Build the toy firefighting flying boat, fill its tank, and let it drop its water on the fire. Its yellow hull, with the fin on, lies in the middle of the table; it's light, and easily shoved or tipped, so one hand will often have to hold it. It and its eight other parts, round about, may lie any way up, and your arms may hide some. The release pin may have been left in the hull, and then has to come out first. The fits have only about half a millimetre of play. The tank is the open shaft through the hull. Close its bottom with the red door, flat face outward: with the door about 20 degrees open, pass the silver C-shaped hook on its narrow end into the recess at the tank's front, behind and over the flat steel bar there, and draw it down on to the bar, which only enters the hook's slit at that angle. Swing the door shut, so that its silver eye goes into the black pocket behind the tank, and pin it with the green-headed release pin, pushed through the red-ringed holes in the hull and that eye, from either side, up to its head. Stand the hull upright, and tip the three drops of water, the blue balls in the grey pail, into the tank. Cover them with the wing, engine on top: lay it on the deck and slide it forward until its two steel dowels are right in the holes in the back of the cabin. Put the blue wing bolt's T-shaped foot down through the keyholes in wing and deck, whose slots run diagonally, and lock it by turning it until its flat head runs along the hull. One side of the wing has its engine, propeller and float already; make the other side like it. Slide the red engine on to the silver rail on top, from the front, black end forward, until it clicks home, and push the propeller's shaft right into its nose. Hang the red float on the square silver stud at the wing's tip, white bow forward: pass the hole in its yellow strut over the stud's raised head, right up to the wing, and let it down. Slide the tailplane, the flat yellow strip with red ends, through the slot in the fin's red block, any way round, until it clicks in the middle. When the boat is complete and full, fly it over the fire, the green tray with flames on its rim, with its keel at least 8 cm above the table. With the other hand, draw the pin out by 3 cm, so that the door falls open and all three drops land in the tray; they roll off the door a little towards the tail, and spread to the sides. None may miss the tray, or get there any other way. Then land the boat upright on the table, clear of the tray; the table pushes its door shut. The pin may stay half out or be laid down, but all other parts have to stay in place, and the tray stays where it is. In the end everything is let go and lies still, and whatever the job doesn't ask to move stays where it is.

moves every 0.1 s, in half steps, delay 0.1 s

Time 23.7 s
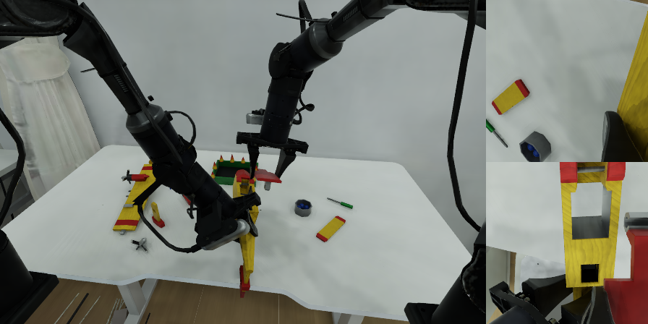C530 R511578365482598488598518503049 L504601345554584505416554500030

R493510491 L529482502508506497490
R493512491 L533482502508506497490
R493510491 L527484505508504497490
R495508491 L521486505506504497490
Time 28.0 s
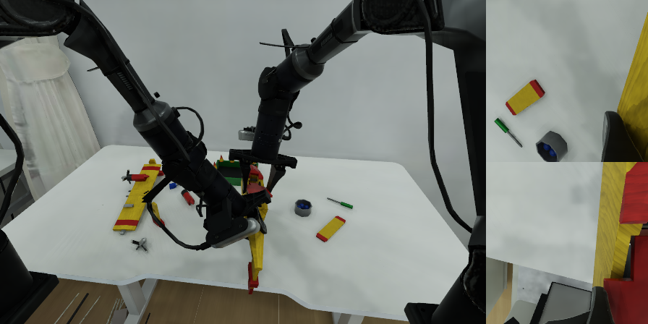C530 R508588366483597485598518504049 L508599346555584506416555503030

R502498518510502501490
R502498516510502501490
R502496514508502501490
R504496514508502501490
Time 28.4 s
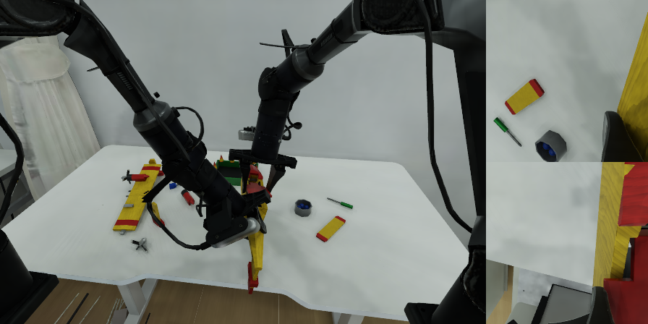C530 R508588367483598487598518504049 L508599346555584507416555503030

R504496514508502499490
R504496514508502499490
R502496512506500499490
R503496506
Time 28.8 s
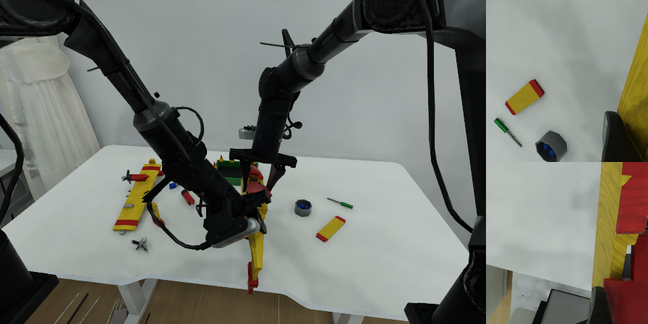C530 R508588368483598490598518505049 L508599346555584506416554503030

hold
hold
hold
hold
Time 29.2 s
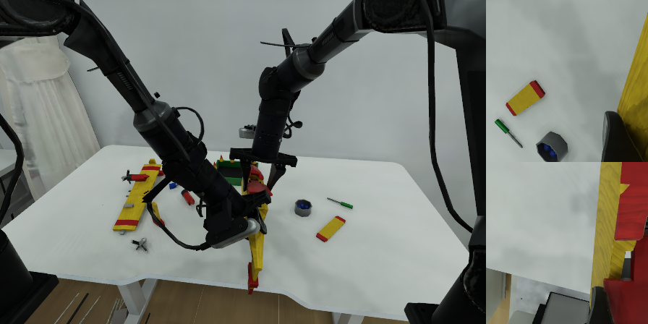C530 R508588368483598490598517505049 L508599345555584506416555503030

R500498502502502502490
R503500504
R503500504
hold
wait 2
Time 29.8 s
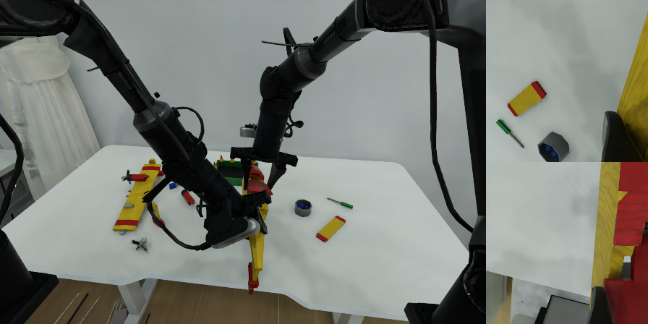C530 R508588369483598492598518504049 L508599345555583506416555504030

hold
R501498496506500499490
R501494496510502499490
R504490497508502499490
R506490497 L496502503
R504488499 L494504503
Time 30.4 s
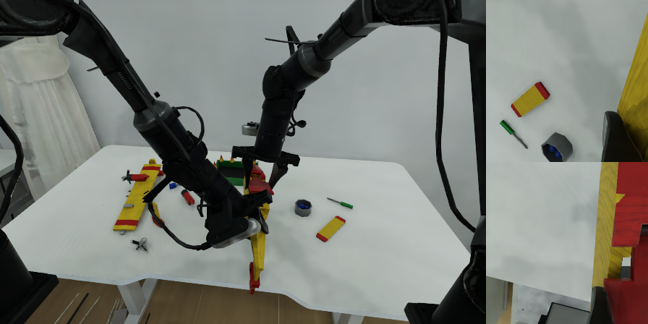C530 R509587369482598496598518503049 L509598345556583506417556505030

R504486499 L494506503
R502488500 L494506501
R502490500 L494506501
R500492500 L494506501
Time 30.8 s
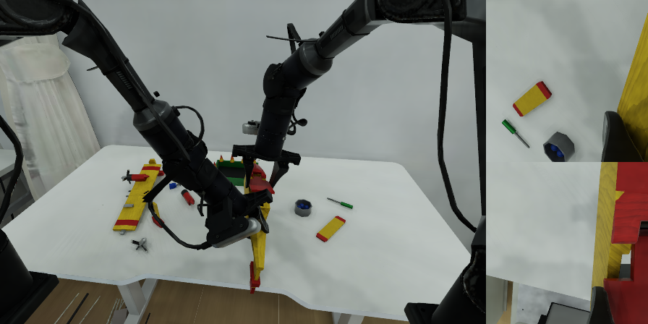C530 R509586369482598496598518504049 L509598345556583506417556505030

R500494500 L494506501
R500496500 L496506501
R500496500 L496506501
R500496500 L496504501
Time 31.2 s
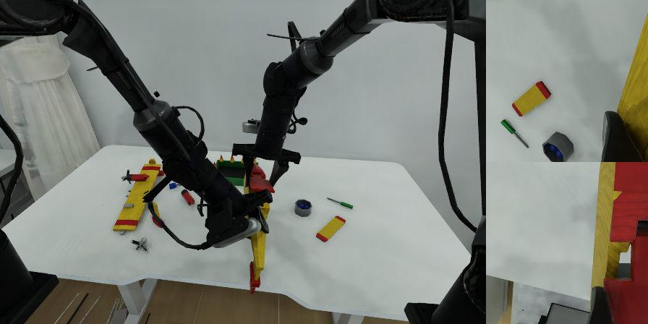C530 R509585369482598497598518504049 L509598345556583506417556504030

L496502501
hold
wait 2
R498504498508502501490
R496506499516504500490
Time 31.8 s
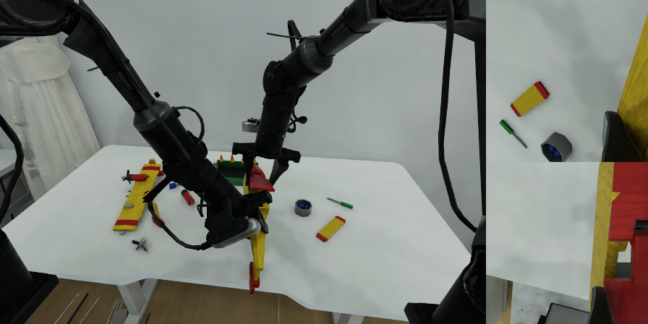C530 R509585370482598497598518504049 L509598345556583506417555505030

R496510497520504501490
R496512497522504501490
R496512497524504501490
R496512497524504501490
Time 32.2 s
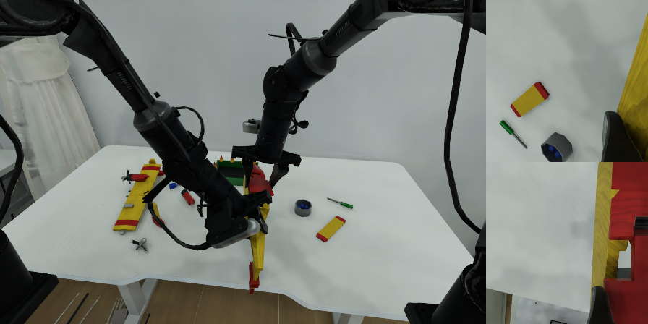C530 R509586369483598508598517504049 L508599345555583506417555505030

R496512497525506503490
R497512496525504503490
R496512497525504503490
R496512497524504501490
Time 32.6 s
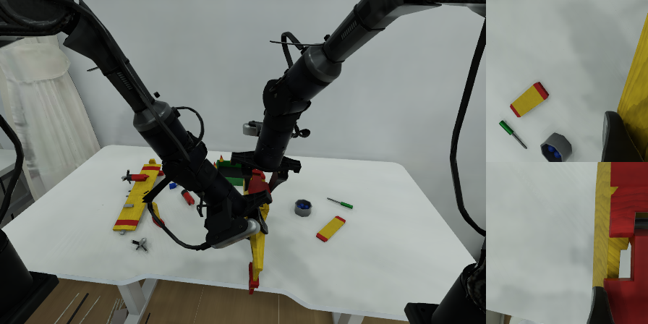C530 R509587369483596522598517503049 L508599345555583506417555505030

R497508496516502502490
R498504498508500501490
R500504498
hold
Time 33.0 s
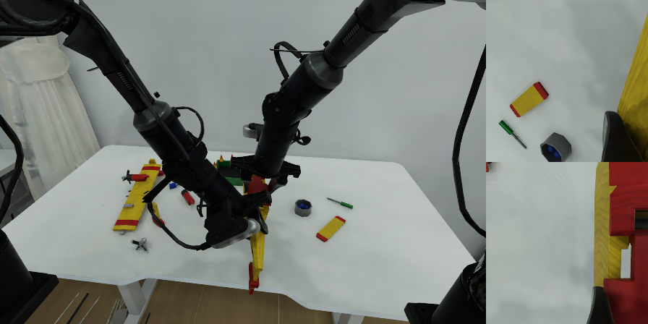C530 R509588369483594528599517503049 L508599345555583506417555505030

hold
hold
hold
hold
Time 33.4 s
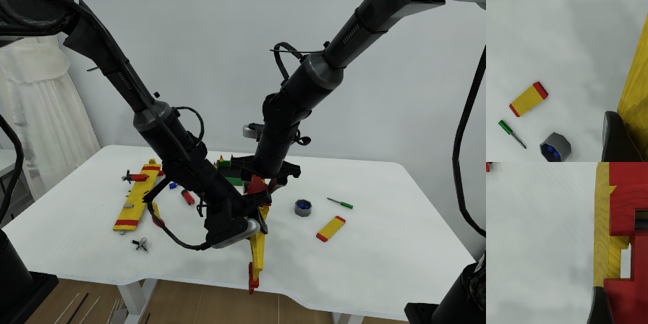C530 R508588369483594529599517503049 L508599345555583506417555504030

hold
hold
R500500498500502500514
R500500498500502500512
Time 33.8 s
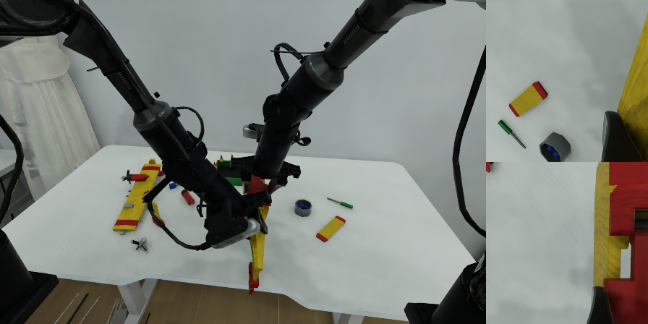C530 R508588369483594529598517504049 L508599345555583506417555504030

R500500498500500500510
R501504496
R501504496 L504498499
R502504498 L504498501
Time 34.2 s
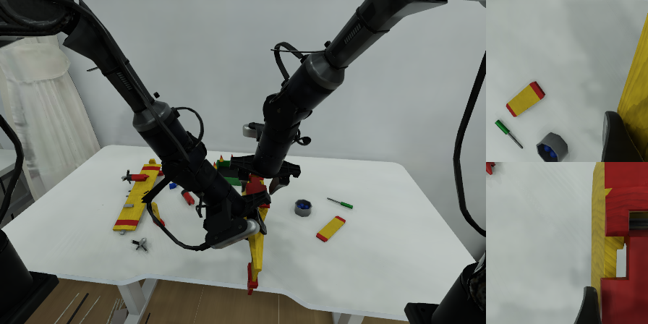C530 R508588369483594530598517503059 L508599345555584506416554504030

R503494496 L504498499
R505484491 L504498499
R510466485 L504498499
R513452478 L504498499
R513458478
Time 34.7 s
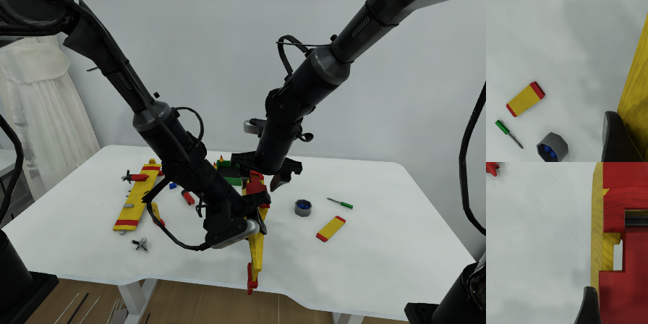C530 R509583368482593531598518504059 L508599345555584506416554504030

R510468481
R508486487494502497500
R507496489494502497500
R503500494
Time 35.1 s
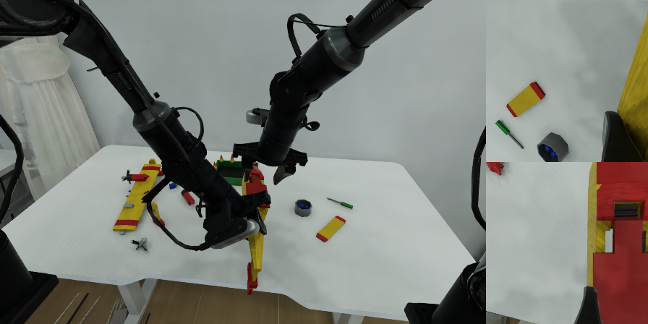C530 R510579366483594530599517503059 L508599345555584506416554504030

hold
hold
hold
hold
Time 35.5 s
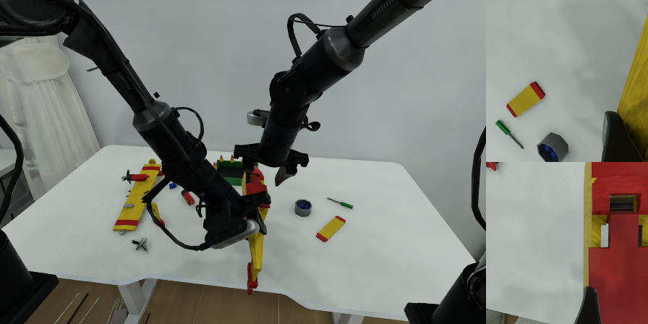C530 R511579366483594529599516503059 L508599345555584506416554504030

hold
hold
hold
hold
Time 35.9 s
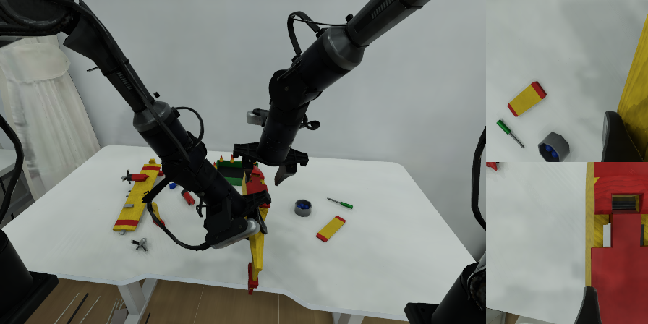C530 R510579366483594529599517503059 L508599345555583506416555504030

hold
R512498502498504500468 L507500507500500498490
R525496507496508499468 L512500517499500494490
R550492510490518499480 L526500533498500486490
R570490513488526500500 L536500546498502482490
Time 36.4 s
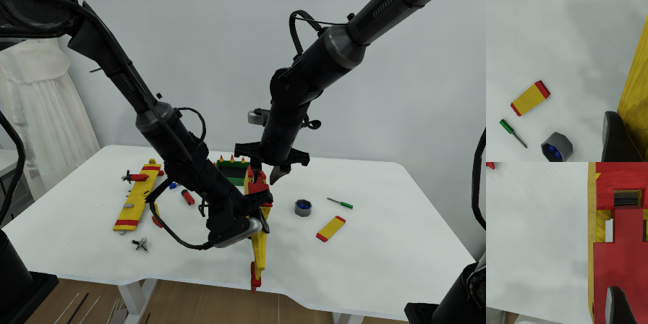C530 R513578366485595527599516499029 L510599347558582506418558503030

R584486511486530502500 L544500557495504478490
R590484506484532504500 L544498561495506476490
R563490500488522504500 L529498541496506482490
R561492492486522504500 L523500539496506482490
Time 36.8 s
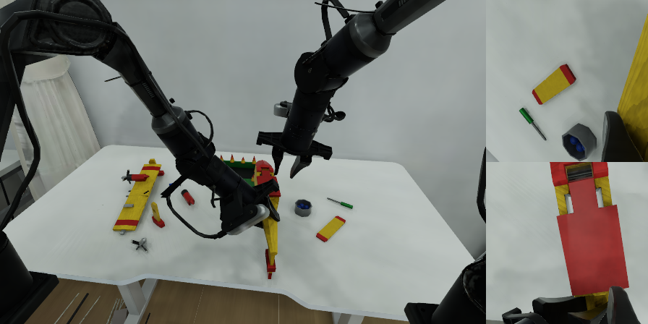C530 R526575368487596523597518482029 L517600356567574503426567503030

R571492489484524504500 L524502547493506481490
R581492485481530507500 L529504553493508479490
R579492484479532509500 L531502554491508479490
R565500488481532511500 L536502544494508485490
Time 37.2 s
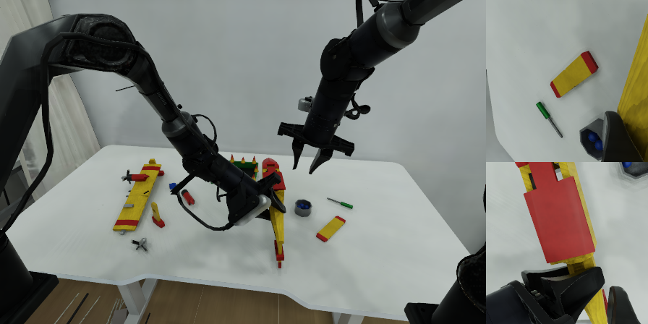C530 R536572368486597517592519467029 L522601364575566498434575503030

R556506493481532513500 L542500531494508489490
R544514500483532512500 L541500517495506493490
R539520505483532512500 L536498509497506494490
R536526509483534512500 L523498503
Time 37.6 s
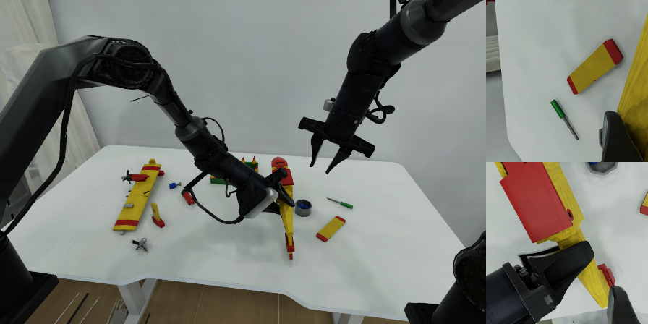C530 R544573368482597513583522449029 L529602369578562494438578502030

R534528514483534512500 L512496500
R534528514483536512500 L506494497
R534528514483536512500 L504494497
R536528513483536512500 L502494498
